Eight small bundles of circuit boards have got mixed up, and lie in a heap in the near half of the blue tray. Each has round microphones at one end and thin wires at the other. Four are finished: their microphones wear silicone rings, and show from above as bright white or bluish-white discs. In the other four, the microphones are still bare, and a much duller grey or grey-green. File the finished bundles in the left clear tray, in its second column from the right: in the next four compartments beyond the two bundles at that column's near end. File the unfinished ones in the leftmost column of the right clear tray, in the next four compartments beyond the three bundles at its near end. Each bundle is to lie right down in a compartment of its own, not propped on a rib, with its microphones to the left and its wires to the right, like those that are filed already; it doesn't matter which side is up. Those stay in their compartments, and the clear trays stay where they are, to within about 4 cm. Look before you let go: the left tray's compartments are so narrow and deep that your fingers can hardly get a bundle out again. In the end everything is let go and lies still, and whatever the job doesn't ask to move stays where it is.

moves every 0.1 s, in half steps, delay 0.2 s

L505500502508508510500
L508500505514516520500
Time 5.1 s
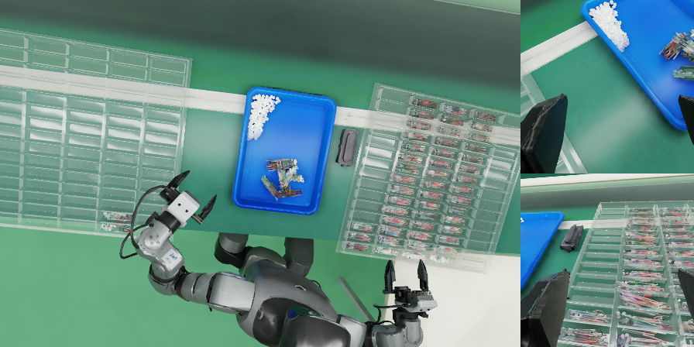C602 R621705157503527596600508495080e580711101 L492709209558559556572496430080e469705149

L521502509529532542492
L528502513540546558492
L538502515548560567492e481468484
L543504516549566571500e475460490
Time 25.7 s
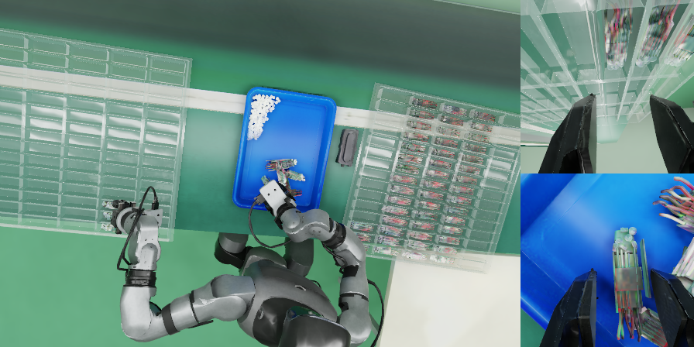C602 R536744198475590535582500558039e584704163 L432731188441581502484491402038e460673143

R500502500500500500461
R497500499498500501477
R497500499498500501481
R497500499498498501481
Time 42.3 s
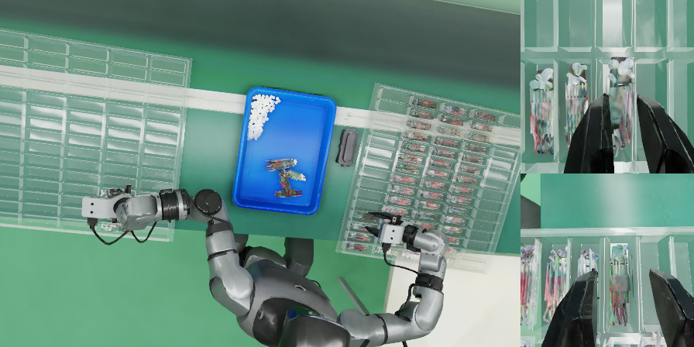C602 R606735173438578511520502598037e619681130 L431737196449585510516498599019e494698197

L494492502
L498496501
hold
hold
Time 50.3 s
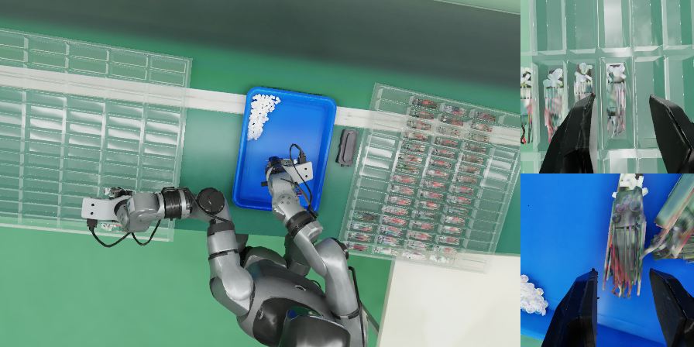C602 R540743214504599513515512402037e555668176 L432733196448585509519501598037e495697198

hold
hold
hold
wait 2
R501500502500500500463
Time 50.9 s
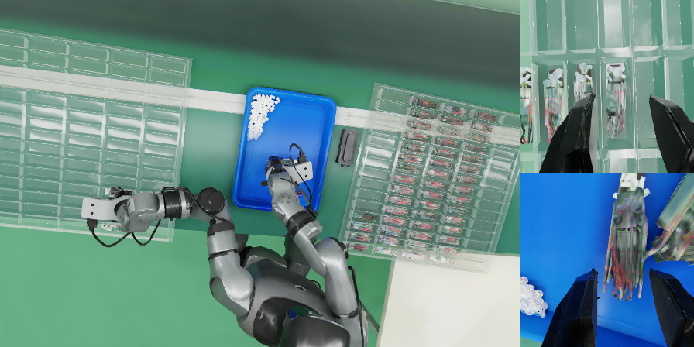C602 R540743214505599513515512402037e555668176 L432733196448585509519501598037e495697198

R500500500500500500463
R500500500500500500477
R501500497500500500481
R502500499500500500481
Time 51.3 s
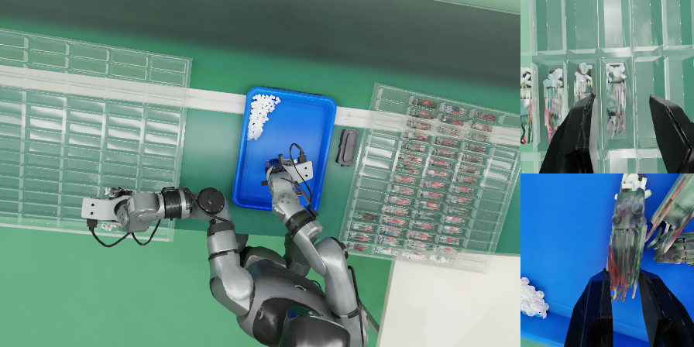C602 R540743214505599513515512402020e555669176 L432733196448585509519501598037e495697198

R500500500500500500481
R499488498
R499474498
R499454496
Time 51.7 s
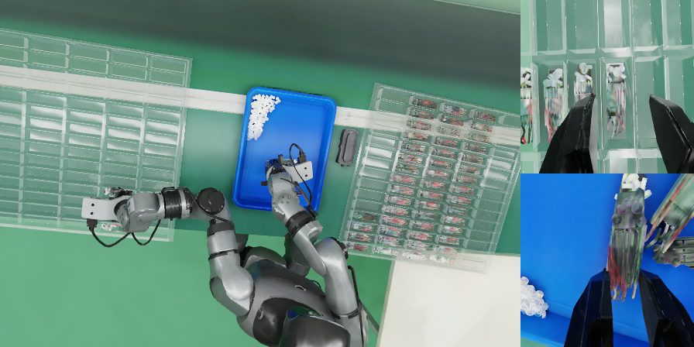C602 R540743214505599514515513402020e555668175 L432733196448585509519501598037e495697198

R500442496
R499448492
R496460491
R497478493
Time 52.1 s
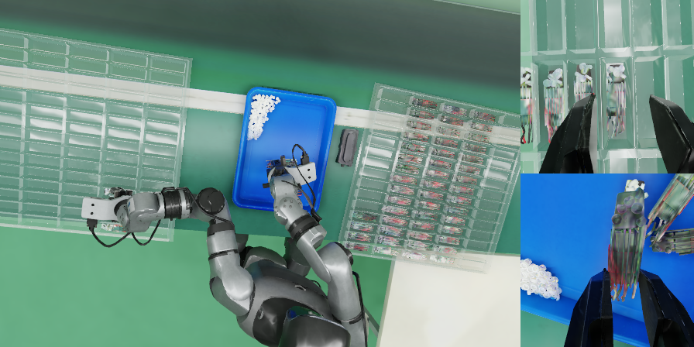C602 R541735215505599515515514402020e556661175 L432733196448585509519501598037e495697198

R499490496
hold
R501496502
R501496502
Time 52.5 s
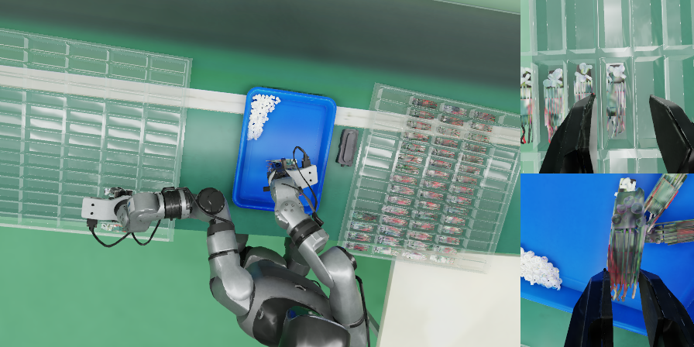C602 R540731213505599513515512402020e556658174 L432733196448585509519501598037e495697198

R501496504
R499496503
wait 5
R510496498501514504490
R517494495500530506490
R537492485500558511490
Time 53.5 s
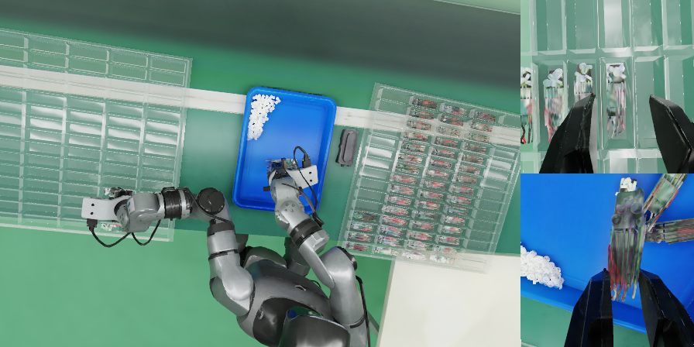C602 R540731214505599514514513402020e557657174 L432733196448585509519501598037e495697198

R551490478499580513490
R567488468498594516490
R570492460496598517490
R572498453494598517490
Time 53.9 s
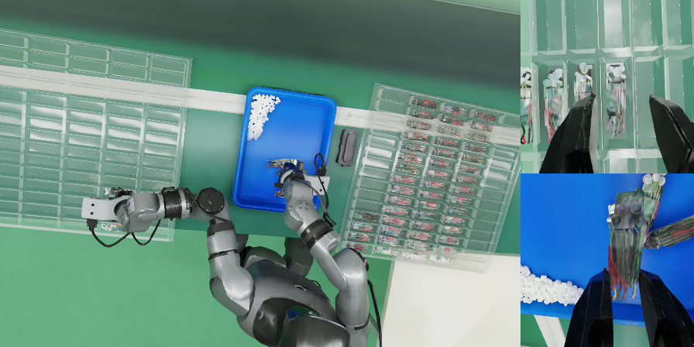C602 R548728213503599515475515404020e562654175 L432733196448585509519501598037e495697198

R571500451494598517490
R570502449494596517490
R572504448493596520490
R574508448493598520490e598500466
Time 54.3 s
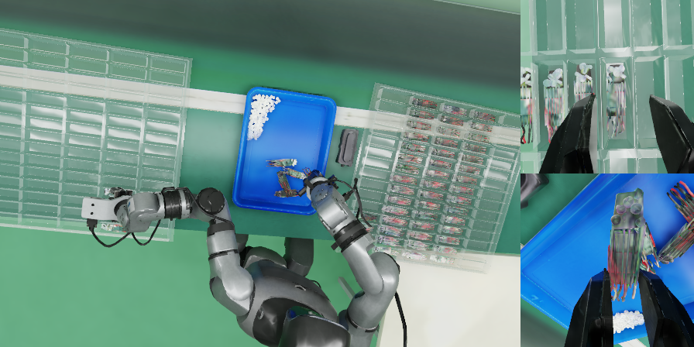C602 R563725208502599515422511438020e577649174 L432733196448585509519501598037e495697198

R574510448495600519490e595504457
R571512446494602517490
R568512450494602517490
R570520449492604518490
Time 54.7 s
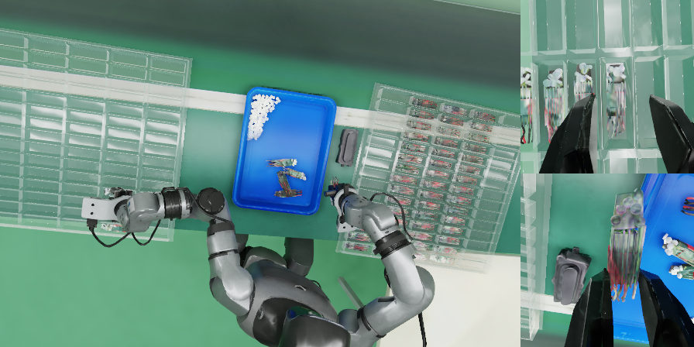C602 R580725200500599513400501497020e595648167 L432733196448585509519501598037e495697198

R572522448492604518490e568524437
R568526450492604518490e563532435
R562524454494604517490
R552524463494602517490
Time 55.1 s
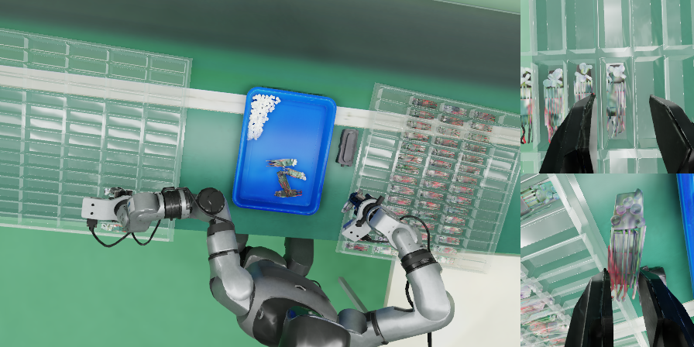C602 R595728191499600510420493560020e607650156 L432733196448585509519501598037e495697198

R551530461493604516490
R544534464491596514490
R533534470492586514490e518530476
R519526482495564510490e513526484
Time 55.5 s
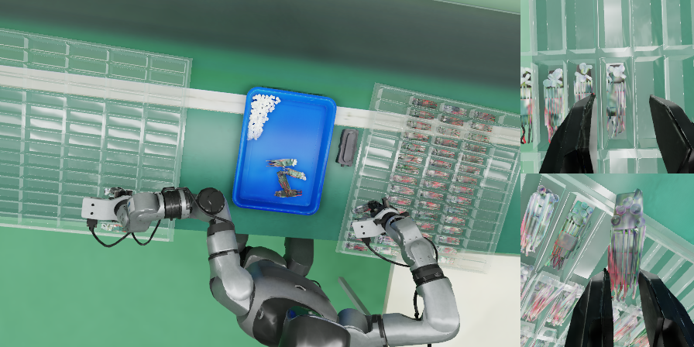C602 R608733184497600508474491596020e614654146 L432733196448585509519501598037e495697198

R509514496498544507490
R495502508501520504490
R491502505501508504490
R487500505
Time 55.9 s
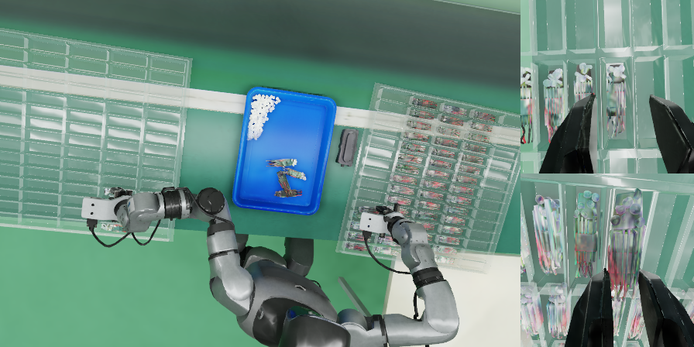C602 R613737180496600506514495599020e616657143 L432733196448585509519501598037e495697198

R484500504
R486500503
R486500503
R488502502
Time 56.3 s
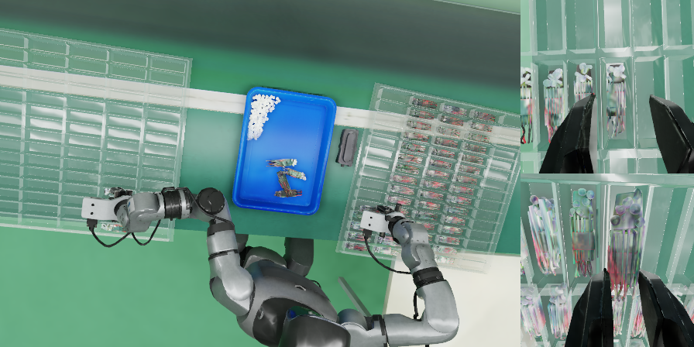C602 R613737180496600507515494599020e616658143 L432733196448585509519501598037e495697198

R492502501
R496502500
hold
hold
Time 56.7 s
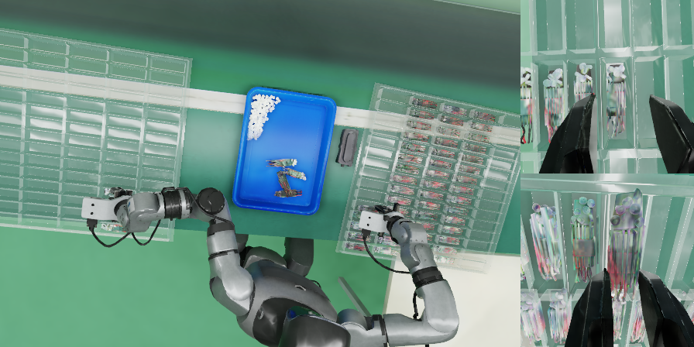C602 R612737180494600507515494599020e616658143 L432733196448585509519501598037e495697198

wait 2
R504506500 L497496503500510511500
R509512501 L496492506500520522500
R512518504500502500490 L497480510498544544500
R510520505 L499468515497562557500
R508520503 L512460519491580564500
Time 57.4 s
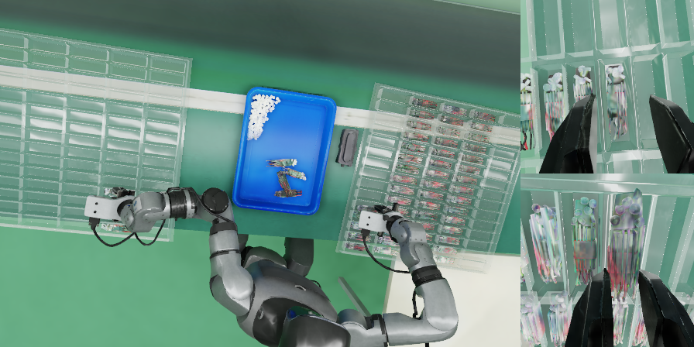C602 R612739180494600506515495599020e616659144 L432734196443581512527505596037e499701195

R506518504 L521452522487590565500
R503514503 L538456522479598557500e527574371
R503510503 L547458522477602552500e504556367
R503504501500500500514 L561464525475604542500
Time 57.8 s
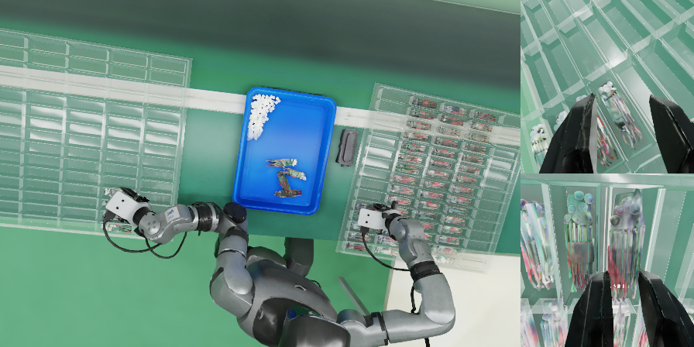C602 R613743180494600506515495599020e616661145 L435730198431562538565530570037e508717180

R503500501500500500506 L574470529474606534500
R501484502 L584470527473606530500
R501468502 L592474526472606526500
R502458499 L603460527473604524500e426484432
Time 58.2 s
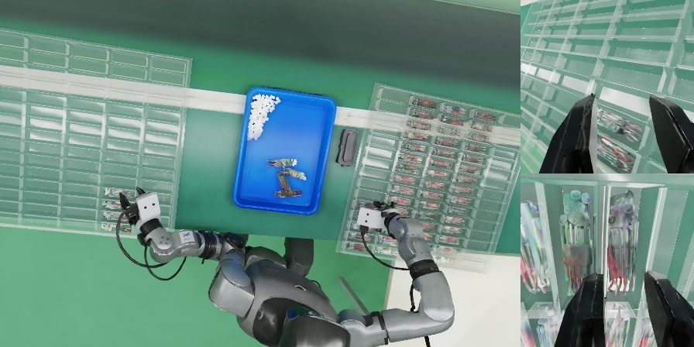C602 R613744180494600506515495599027e616661146 L446726202452557567582555512037e505723158

R503458497 L607446527476600522500e405474455
R500476496497502499513 L620444526477596518500
R500490496497502499513 L625450522475590514500
R503498497500502500507 L631462516472584511500e372414503
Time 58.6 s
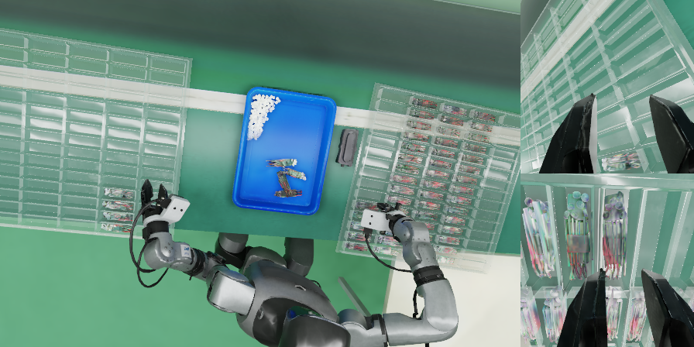C602 R613737181494600507515494599028e616658143 L464719209491565575561564452037e491719148

L636472513472578506500
L637484509469570503500
L633490504467564504500
L626506494461558504500
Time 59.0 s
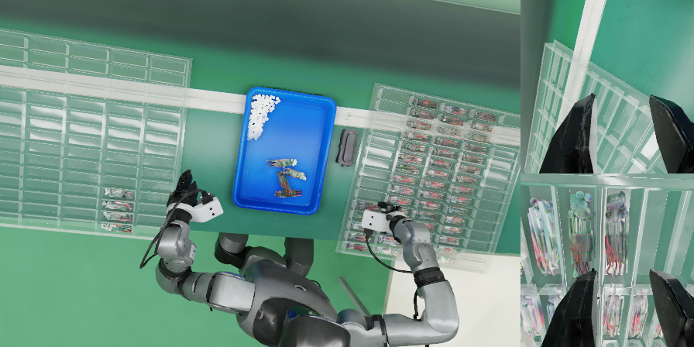C602 R613736181494600506515495599038e616658143 L489712213522578559517557419037e471706152

L620516488456552502500
L604528481451540502500e515418604
L593534479451532500500e527424590
L586544468441522497500
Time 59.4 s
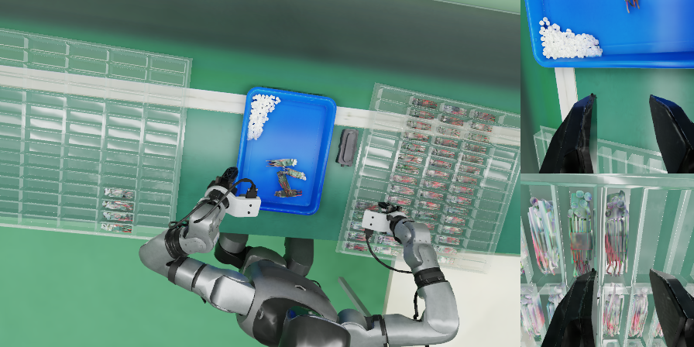C602 R613736181494600507515494599038e616658143 L514712213536589528478538410037e467693174

L589546465435520493500
L599558463432514492500
L609566466434512491500
L600558498475506503500e593526552
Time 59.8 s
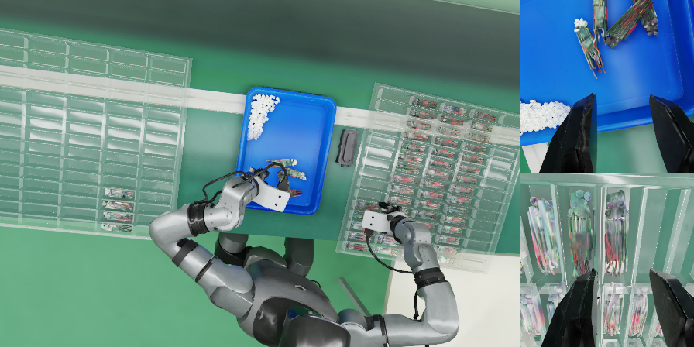C602 R613736181494600507515494599038e616658143 L532719207540591490461507408037e476686190

L584548529516504513500e588500545
L555528541532500516500
L534516538531498514500
L518496534521494505500
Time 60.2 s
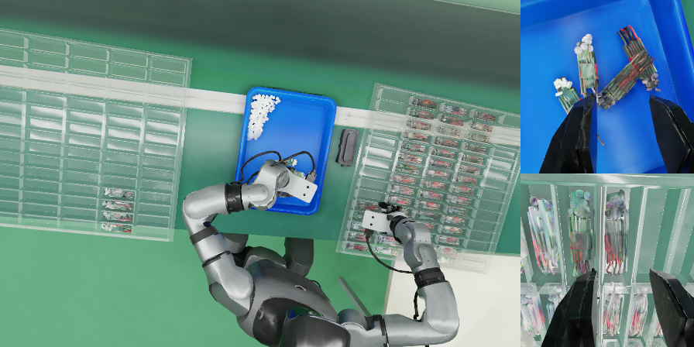C602 R613736181494600507515494599038e616658143 L548732204533591473453491412037e492691199

L516484526513494495500
L516478519506494489500
L520474518506496489500
L520472518506496489500
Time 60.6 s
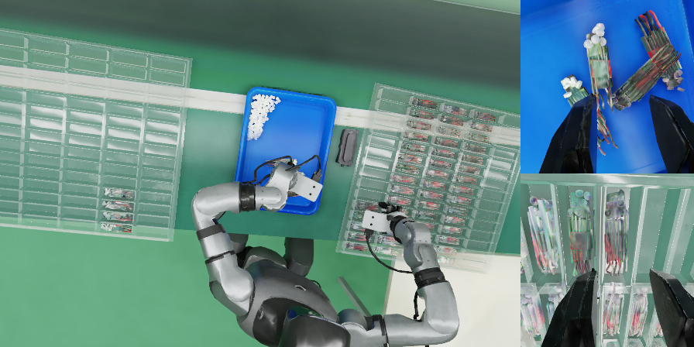C602 R613736181494600507515494599038e616658143 L549736206524595481453494412037e497691201

L520472518506496487500
L517478515505496490500
L510484509503498492500
L504492505
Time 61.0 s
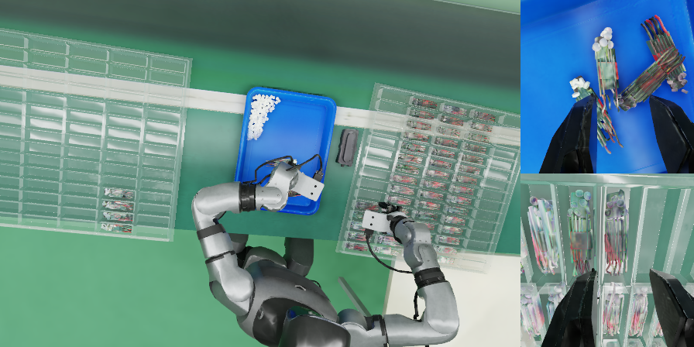C602 R613736181494600507515494599038e616658143 L550734207527595483454497411037e497691201

L503496503
hold
hold
hold
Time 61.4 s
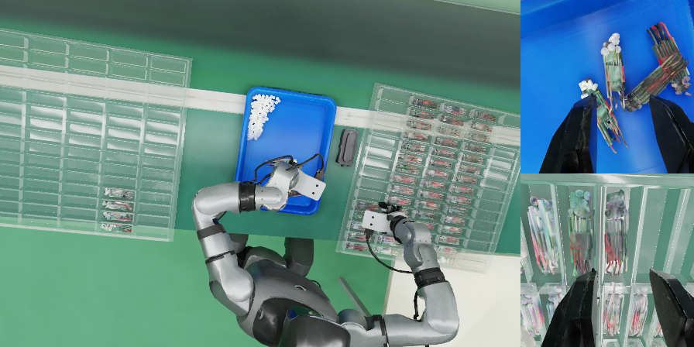C602 R613736181494600507515494599038e616658143 L551732208530594484455499411037e498691201

L512514498503494507500
L524526495505488513500
L524542495507486517500
L514550497506486515500
L506550500504492511500
L503548501502496506500
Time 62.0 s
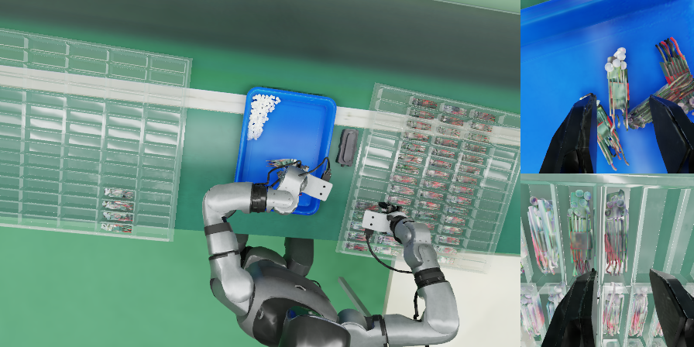C602 R613736181494600507515494599038e616657143 L556737207525596488459499409037e503692201

L501538502
L502528499
L501514497
L501508497
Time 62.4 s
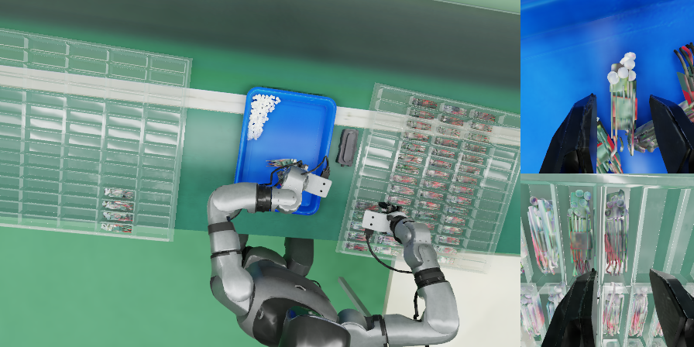C602 R613736181494600507515494599038e616657143 L557744207523597490462499407037e506696200

L500504496
L500504496
L500502496
L500504496
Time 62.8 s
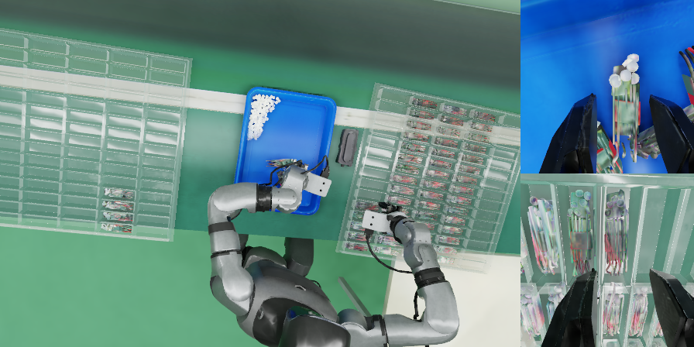C602 R613736181494600507515494599038e616657143 L557745207523597490462500407037e506697200

L499502496
hold
hold
L498500501499498503463
L500500500498498501463
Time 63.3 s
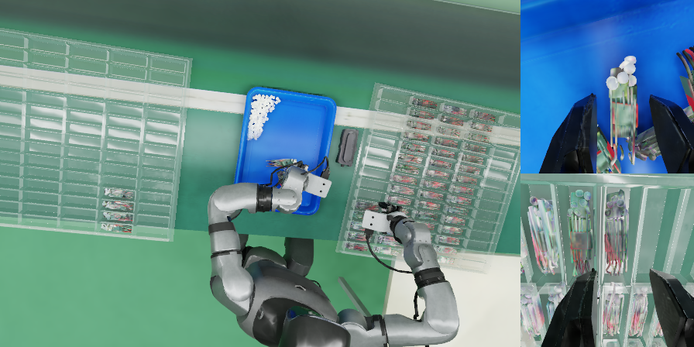C602 R613736181494600507515494599038e616657143 L557745206522597490461500408037e506697200

L500500500500500500478
L501500502500500500481
L500500500500500500481
L500500500500500500481
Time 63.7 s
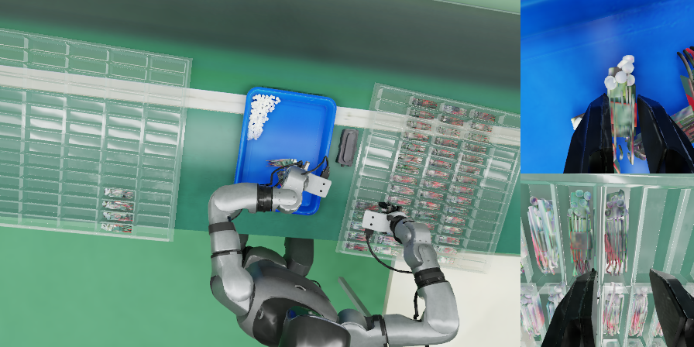C602 R613736181494600507515494599038e616657143 L557745207522597490462499408019e507697200

L498486501
L498474501
L498452501
L496440500
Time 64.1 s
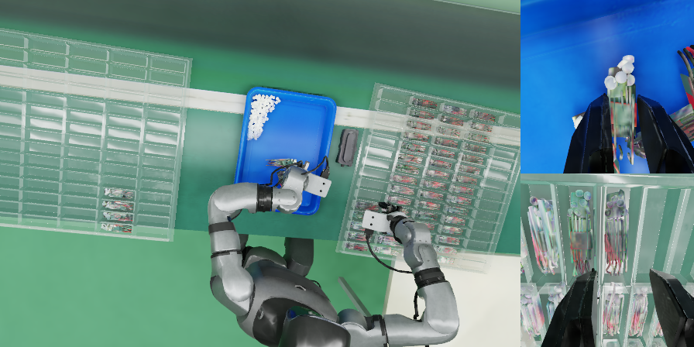C602 R613736181494600507515494599038e616657143 L556744207522597491462500408019e506696200

L496444500
L497456497
L499474496
L499488498
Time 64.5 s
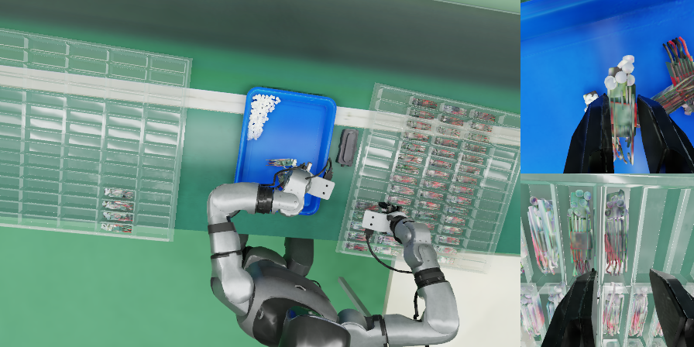C602 R613736181494600507515494599038e616657143 L556735208522597491462500408019e506691202

L501496497
L502496499
L503496501
L502496499
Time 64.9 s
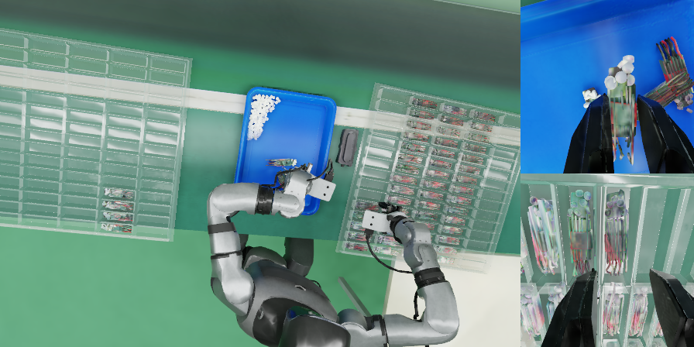C602 R613736181494600507515494599038e616657143 L555733207522597490462499408019e506689203

hold
hold
hold
hold
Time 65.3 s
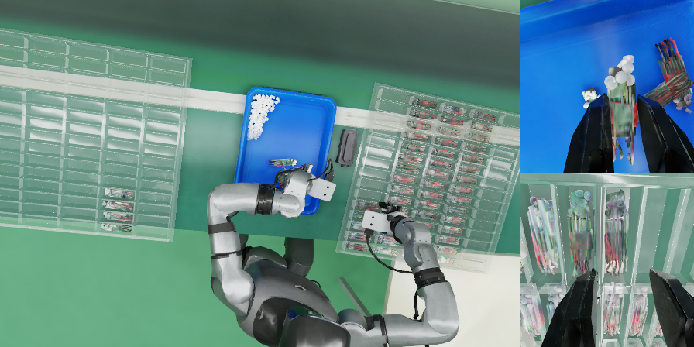C602 R613736181494600507515494599038e616657143 L556733207522597490462499408019e505690203

hold
L490496506499490492490
L477494511501480485490
L454488524505460470490
L440480532510446460490
L425474549519436456490
L421466563528432457490
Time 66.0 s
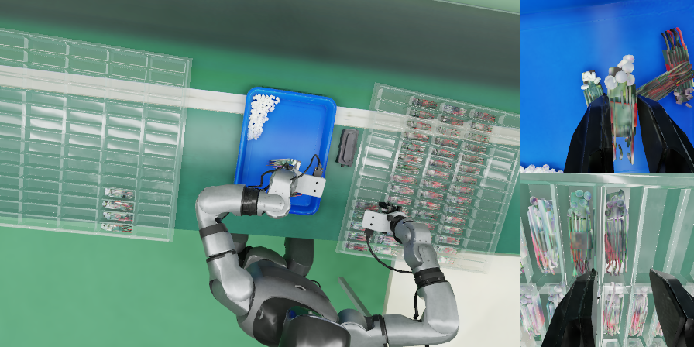C602 R613736181494600507515494599038e616657143 L549733209533594494478502402019e497694199

L409462581536426465490
L398462591540422471490
L386464598542422481490
L378470599543424490490
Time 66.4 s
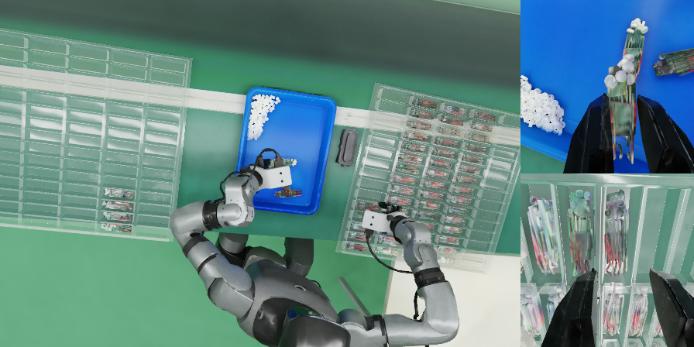C602 R613736181494600507515494599038e616657143 L534731218550584523523514404019e482704185

L371474600540424499490
L368482597536424503490
L363488588529422504490
L360494576524418501490
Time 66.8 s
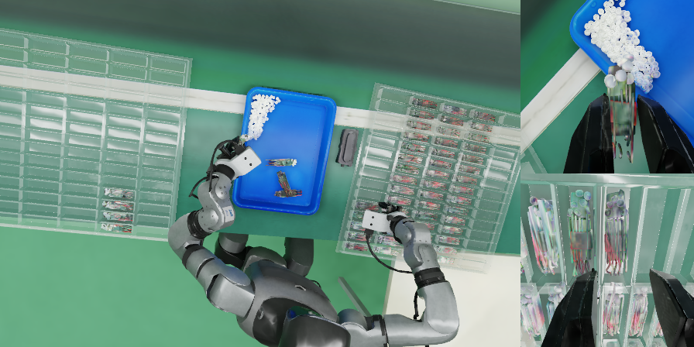C602 R613736181494600507515494599038e616657143 L513726235535570562565530430019e480710175

L359498557516412492490
L359502540511408483490
L364508514497404471490
L374510496491404465490
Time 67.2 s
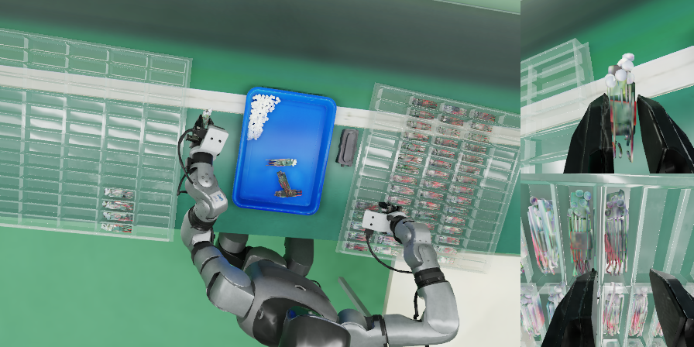C602 R613736181494600507515494599038e616657143 L491724249501559581591532475019e487714177

L397516478485414463490
L419522467482426464490
L426520458477428464490
L425516452473424463490
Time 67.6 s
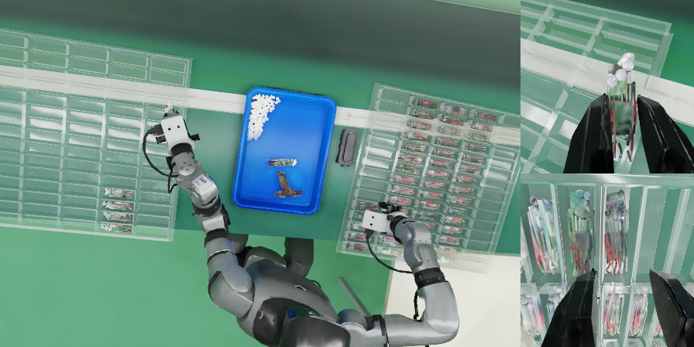C602 R613736181494600507515494599038e616657143 L472725250474565571596508529019e497711187

L421520436468420463490
L422524425468420461490
L414526407471424470490
L412526397473430480490
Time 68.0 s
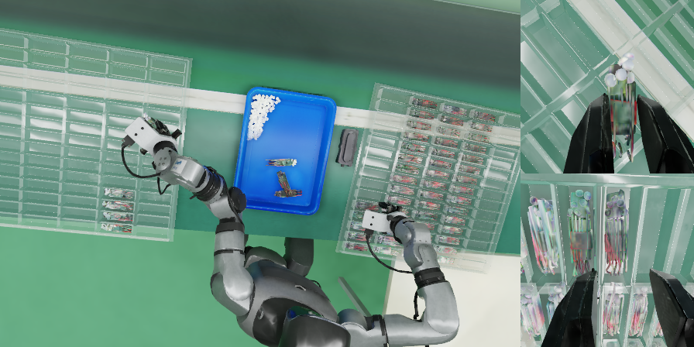C602 R613736181494600507515494599038e616657143 L460727242467582546570488571019e504698199

L402524381478442504490e470482501
L399518378483454524490e479516491
L403512379487470539490
L411500393494480545490
